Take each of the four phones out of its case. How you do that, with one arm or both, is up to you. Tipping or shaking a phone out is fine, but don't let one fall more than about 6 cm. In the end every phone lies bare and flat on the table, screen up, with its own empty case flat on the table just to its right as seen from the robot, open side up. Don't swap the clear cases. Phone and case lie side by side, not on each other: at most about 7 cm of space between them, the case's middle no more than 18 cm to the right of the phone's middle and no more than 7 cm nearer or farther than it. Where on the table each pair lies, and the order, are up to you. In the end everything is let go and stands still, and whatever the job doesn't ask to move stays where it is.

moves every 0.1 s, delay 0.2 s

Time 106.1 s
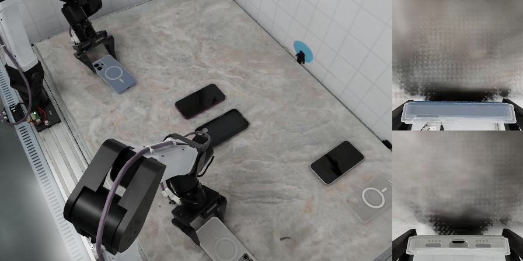C558 R509709304535583455573506568075 L428710438540581458572500569075

R502506508506498502510 L497506504506499504510
R502506506506499502500 L495507501505501504500
R502506506506499501500 L495507500505502504500
R501506506506500501500 L495506500505502503500
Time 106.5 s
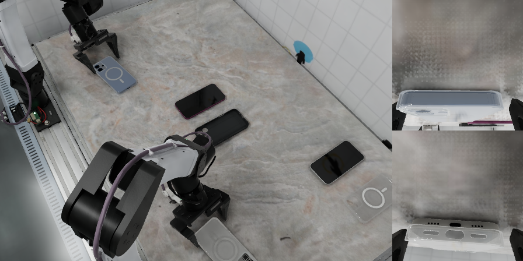C558 R510709305535584458572505569091 L429710440540583461570499571090

R502504503505500501500 L495505498505502504500
R504503500504500501500 L496503496505502504500
R505501498504500501500 L496502495504502505500
R506500496504500501500 L496501493503502504500
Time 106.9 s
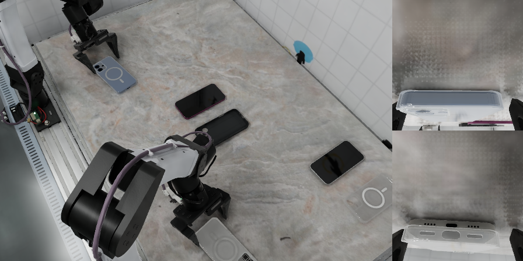C558 R510709306534585459572504569091 L429710440540583462570499571091

R506498495 L496499491502501504500
R505498496 L496499491502501504500
R503499498 L496499491501501503500
R502501499 L495499492
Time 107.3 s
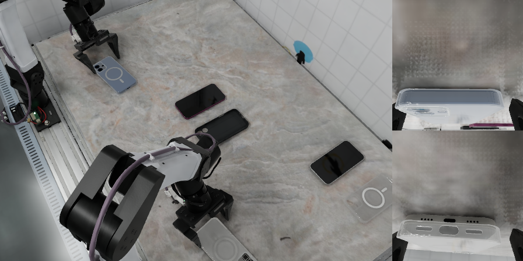C558 R511708305533585460572504569091 L429710439538585462571499570091

R502501499 L495499493
R502501499 L495499493
R502501499 L495499493
R502501499 L495499493
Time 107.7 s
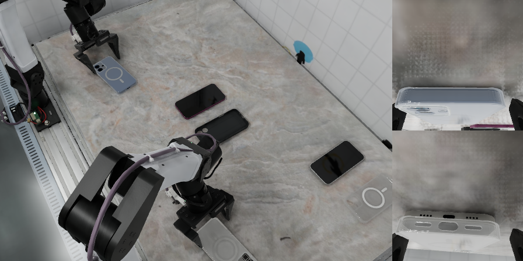C558 R511708305534585460572504570091 L429710439537585462571500570091

R502501499 L495499493
L496499493
L497499495
L498499497
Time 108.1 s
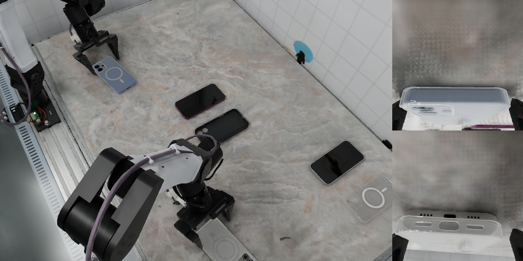C558 R512708304533586461572503569091 L428710438536585463572500570091

L499499498
L499499498
L499499497
L499499498
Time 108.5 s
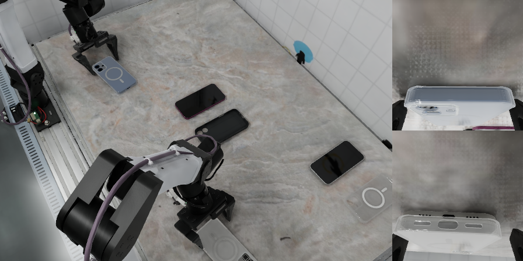C558 R512709304533586462572503570091 L428710438536586463572500570091

L499499498
L499499498
L499499498
L499499498
L499499498
R500500500500500500495 L499499498500500501495
R500500500501500500495 L499498499501500502495
R500500500501500500490 L500498499501500501490
R500500500501500500490 L500499499500500501490
R500507500502500501490 L500506499501500502490
